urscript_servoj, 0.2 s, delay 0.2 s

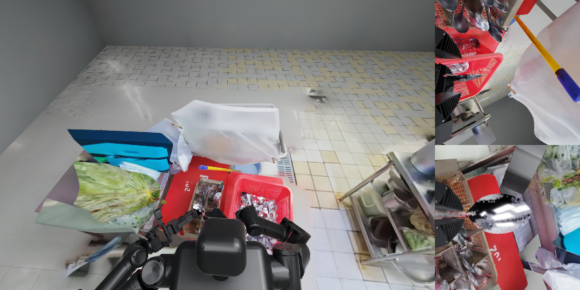R joints -29 -33 53 -146 -77 63 -45, 273 91 294, 43 69 -58, 85 -53 0, 9. L joints 76 50 40 -153 95 15 -10, 273 158 348, 64 -73 -24, -33 -54 77, 45. Camera -42 -4 1337, 63 3 -77, 1 -100 -2
servoj([-0.5009, -0.5835, 0.9302, -2.5460, -1.3513, 1.0956, -0.7775]) # right
rq_move(229) # right
servoj([1.3318, 0.8731, 0.7014, -2.6641, 1.6573, 0.2643, -0.1831]) # left
rq_move(133) # left

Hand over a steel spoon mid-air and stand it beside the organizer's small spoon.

rq_move(255) # right
servoj([1.1151, 1.0580, 0.4356, -2.6268, 1.6550, 0.1324, -0.0312]) # left
rq_move(147) # left
